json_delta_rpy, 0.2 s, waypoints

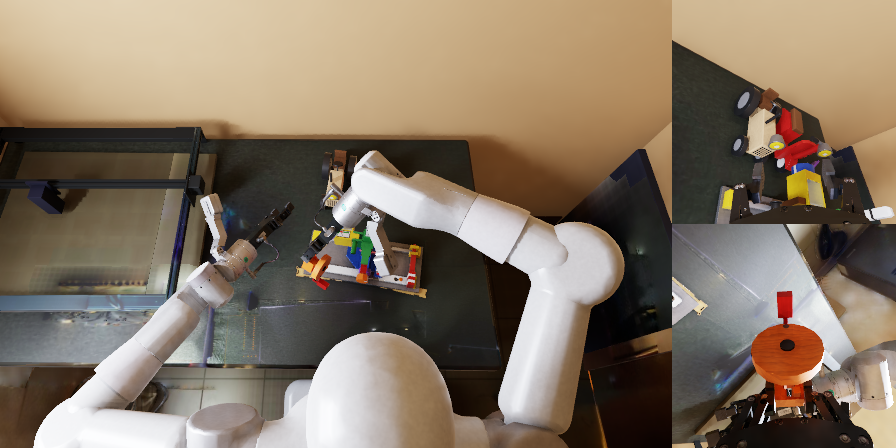R 375 105 313, -23 51 -83, -72 48 50, 24. L 515 188 231, 82 -48 -30, -11 -65 76, 56. Camera 36 52 1191, 42 0 -91, 0 -100 0

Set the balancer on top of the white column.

{"right": {"position": {"x": 39.1, "y": -57.8, "z": 43.3}, "rotation": {"roll": -5.3, "pitch": -6.5, "yaw": 8.8}, "grip": 0.00}, "left": {"position": {"x": 0.0, "y": -0.1, "z": 0.2}}}
